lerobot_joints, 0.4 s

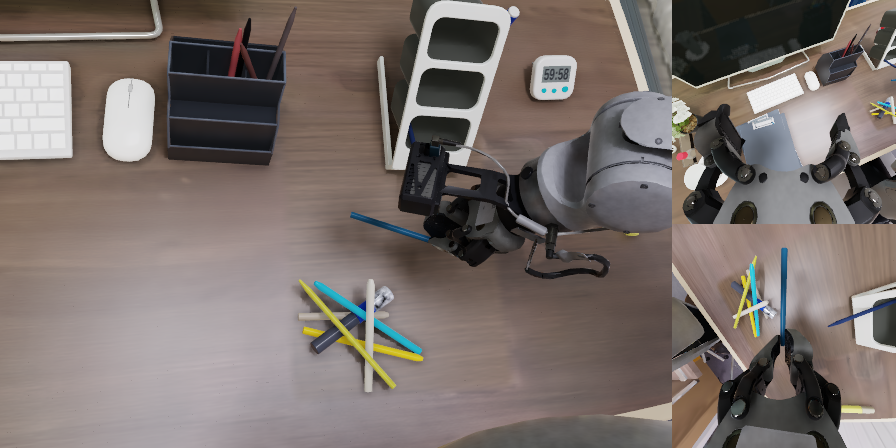R joints 18 -44 -38 -114 0 -2 41, 324 -104 138, 1 37 -93, 91 -39 -15, 6. L joints 101 -53 -145 -121 12 -32 -80, 357 450 368, 77 -29 -57, -37 -93 -3, 121. Camera 155 185 802, 27 -24 -93, -12 -97 22
{"right_j1.pos": 18.1, "right_j2.pos": -43.6, "right_j3.pos": -37.9, "right_j4.pos": -114.4, "right_j5.pos": 0.5, "right_j6.pos": -1.7, "right_j7.pos": 40.6, "right_grip.pos": 5, "left_j1.pos": 100.8, "left_j2.pos": -52.7, "left_j3.pos": -145.0, "left_j4.pos": -120.9, "left_j5.pos": 11.9, "left_j6.pos": -31.8, "left_j7.pos": -80.1, "left_grip.pos": 100}

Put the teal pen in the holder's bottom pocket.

{"right_j1.pos": 16.2, "right_j2.pos": -40.0, "right_j3.pos": -35.1, "right_j4.pos": -110.0, "right_j5.pos": 13.8, "right_j6.pos": 1.2, "right_j7.pos": 41.1, "right_grip.pos": 0, "left_j1.pos": 100.8, "left_j2.pos": -52.7, "left_j3.pos": -145.0, "left_j4.pos": -120.9, "left_j5.pos": 11.9, "left_j6.pos": -31.8, "left_j7.pos": -80.1, "left_grip.pos": 100}
